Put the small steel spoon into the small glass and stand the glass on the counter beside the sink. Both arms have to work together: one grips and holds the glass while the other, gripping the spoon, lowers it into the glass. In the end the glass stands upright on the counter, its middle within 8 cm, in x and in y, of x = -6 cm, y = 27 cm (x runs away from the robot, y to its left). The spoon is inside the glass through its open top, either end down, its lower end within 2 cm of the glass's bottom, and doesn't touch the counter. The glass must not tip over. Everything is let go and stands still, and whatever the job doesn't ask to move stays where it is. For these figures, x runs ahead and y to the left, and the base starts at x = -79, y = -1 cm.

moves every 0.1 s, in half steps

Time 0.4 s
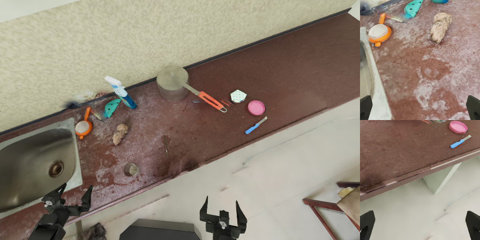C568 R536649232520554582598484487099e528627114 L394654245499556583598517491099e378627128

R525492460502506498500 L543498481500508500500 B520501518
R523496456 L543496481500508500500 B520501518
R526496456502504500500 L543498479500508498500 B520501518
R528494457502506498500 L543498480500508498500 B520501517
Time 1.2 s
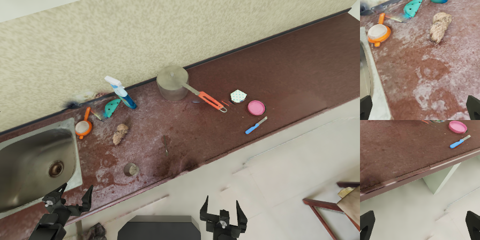C568 R536649233520554582598484487099e529625115 L394654245499556583598517490099e378628128

R524494460 L542498482500508500500 B521502518
R526494458502504498500 L542498480500508500500 B520502518
R529494456502506498500 L540498479500508498500 B520501517
R523496457502506500500 L541498479500508498500 B520501517
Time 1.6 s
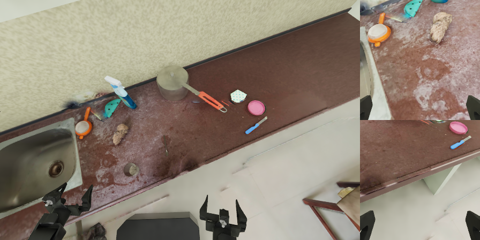C568 R536649233520554582598484487099e530623115 L394654245499556583598517490099e378628129

R523496457 L541496481500506500500 B520501517
R524496457500504498500 L543496482502506500500 B520501518
R526494457500506498500 L545496480502508498500 B520502518
R524492459 L541498478500508498500 B520502518
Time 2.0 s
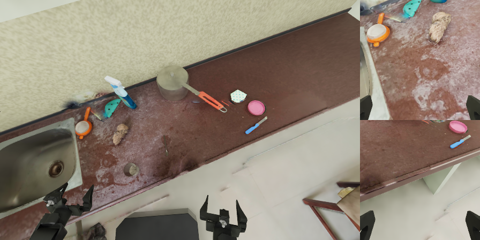C568 R536650233520554582598484487099e530621115 L395654245499556583598517490099e379629129

R523494459502504500500 L537496481500506500500 B521502518
R525496458502506498500 L539494483500506500500 B521502518
R524496458 L544494482500508498500 B521501517
R522496456500504500500 L540496482500508498500 B521501517
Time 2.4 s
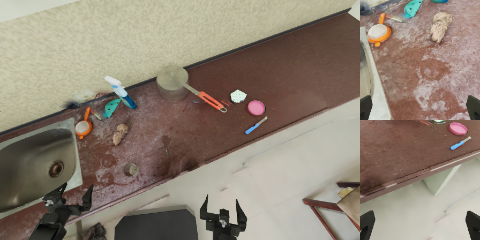C568 R536649233520554582598484487099e530618116 L394654245499556583598517490099e379629129

R525496456500506498500 L540496480500508498500 B520501518
R523494458 L541496481500506500500 B520501518
R521496458500504500500 L541496481500506500500 B520502518
R522498455500506500500 L543496482502508498500 B520502518
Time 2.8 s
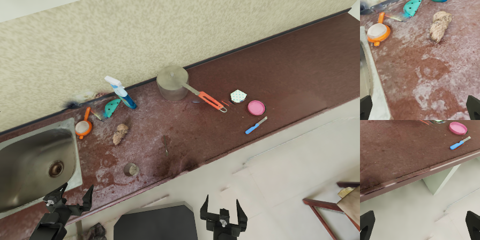C568 R537649233520553582598483487099e530614117 L394654245498556583598517490099e379629129

R522496459502506500500 L541494482502508498500 B521502517
R521498457500506502500 L539496482500506498500 B521501518
R521498457 L539494482500506498500 B521501518
R520498455500506500500 L542494483500508498500 B521501518
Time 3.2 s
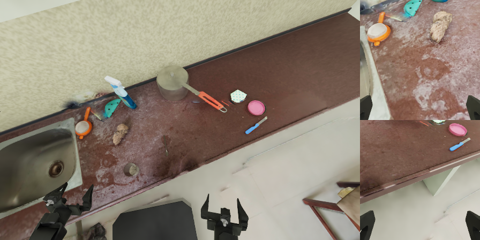C568 R537649234519553582598483488099e530610118 L394654245499556583598517490099e380629129

R520500455500506500500 L540494481500508500500 B520501518
R517500454502506502500 L540494483500506500500 B520501517
R518502453500506502500 L540494484500506498500 B520501517
R518502451500506502500 L543494482500506498500 B520501517
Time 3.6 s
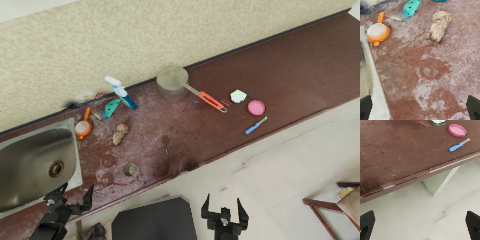C568 R537649234519553583598483488099e529606119 L394654245498556583598517490099e380628129

R518500453500506502500 L539494482502506498500 B521501518
R519500453500508500500 L541494483502508498500 B521502518
R517500455500508500500 L539496483500508500500 B521502518
R518502453500506502500 L539494483500506498500 B521502518
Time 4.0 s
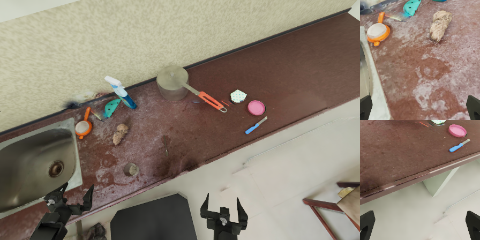C568 R537648235520553583598483488099e527601121 L394655245498556583598517490099e380628129

R521502452500506502500 L540492481500506498500 B520501518
R522502450498506501500 L540492482501506498500 B520501518
R509502467 L530492490 B515501512
R502502484 L518492497 B511501507
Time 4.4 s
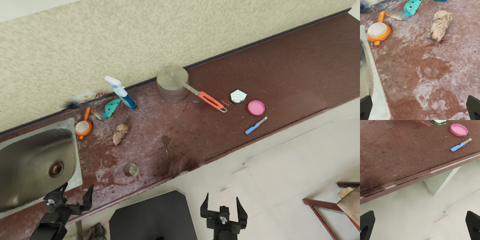C568 R536649236519554582598483489099e526597123 L394655245498556582598517491099e380628129

R495500496 L513492500 B506500503
R495500496 L513492500
R495500496 L513494500
R495500494 L513494500
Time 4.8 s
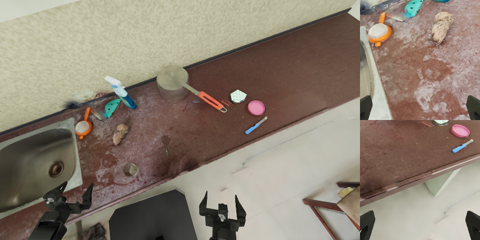C568 R536649237519554582598483489099e526597124 L394654246498556583598517491099e380628130

R497498497 L509496498
L504498499
hold
hold
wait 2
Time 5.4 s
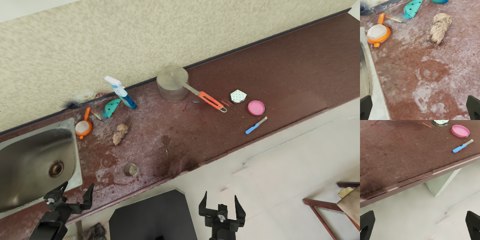C568 R535649237519553582598484488099e525598124 L395654246498556583598516491099e381628130

R483510514491500502460 L508504500502506499500
R467518532484498504460 L516508503505510497500
R450514556486496506460 L519518499503510497500
R440512568484492506471 L521526498502512494500
